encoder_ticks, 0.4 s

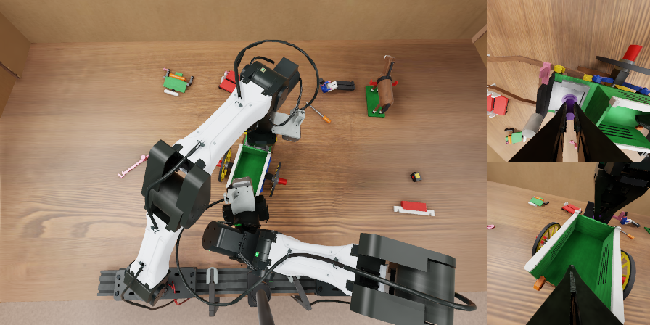R joints 75 98 40 3 58 42, 230 25 99, 90 5 -44, 12 -98 14, 0. L joints -38 131 119 -78 0 56, 356 -19 115, 0 -1 -100, -100 5 0, 12. Camera 59 26 791, 32 0 -95, -2 -100 0
2896,3160,2497,2082,2709,2524,0,1618,3539,3408,1157,2053,2683,12

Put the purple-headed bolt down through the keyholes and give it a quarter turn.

2896,3168,2486,2079,2681,2520,0,1622,3542,3407,1158,2053,2430,0
